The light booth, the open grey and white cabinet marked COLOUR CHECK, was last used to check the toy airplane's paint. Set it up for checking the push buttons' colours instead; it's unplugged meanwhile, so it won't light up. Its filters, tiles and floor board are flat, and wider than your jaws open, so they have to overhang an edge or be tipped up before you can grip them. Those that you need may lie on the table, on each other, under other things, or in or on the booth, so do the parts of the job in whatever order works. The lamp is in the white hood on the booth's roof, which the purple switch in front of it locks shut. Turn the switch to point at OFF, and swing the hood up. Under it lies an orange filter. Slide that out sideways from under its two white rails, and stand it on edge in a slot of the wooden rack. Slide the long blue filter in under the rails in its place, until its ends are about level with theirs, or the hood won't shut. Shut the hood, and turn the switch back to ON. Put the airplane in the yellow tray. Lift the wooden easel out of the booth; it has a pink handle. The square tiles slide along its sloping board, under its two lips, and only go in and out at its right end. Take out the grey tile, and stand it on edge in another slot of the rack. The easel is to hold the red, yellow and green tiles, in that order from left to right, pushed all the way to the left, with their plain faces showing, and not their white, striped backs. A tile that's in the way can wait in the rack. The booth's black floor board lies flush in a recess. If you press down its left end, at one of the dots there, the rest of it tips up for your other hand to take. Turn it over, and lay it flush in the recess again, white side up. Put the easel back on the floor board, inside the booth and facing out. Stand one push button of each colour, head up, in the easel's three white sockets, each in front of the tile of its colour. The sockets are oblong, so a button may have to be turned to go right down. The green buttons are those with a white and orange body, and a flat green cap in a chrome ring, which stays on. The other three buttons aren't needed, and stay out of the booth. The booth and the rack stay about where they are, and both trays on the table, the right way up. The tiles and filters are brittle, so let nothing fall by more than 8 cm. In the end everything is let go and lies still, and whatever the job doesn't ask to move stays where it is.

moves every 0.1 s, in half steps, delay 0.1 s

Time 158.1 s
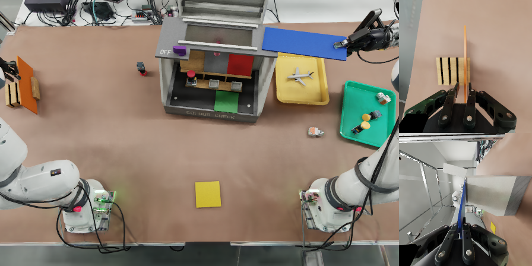C570 R620669396402501480501600501005e641610324 L274730403499600501594500534026e348615322

R486518501
R488516501
R490512501
R490510503
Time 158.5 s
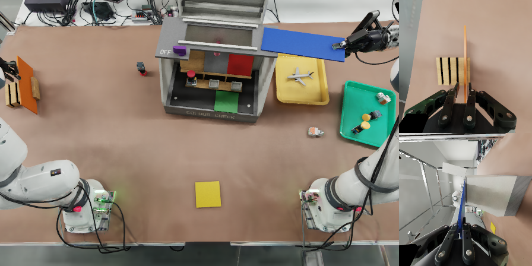C570 R619671396402501479501600501005e640611325 L274730403499600501594500534026e348615322

R492508503
R492508503
R492508503
R492508501
R494506501
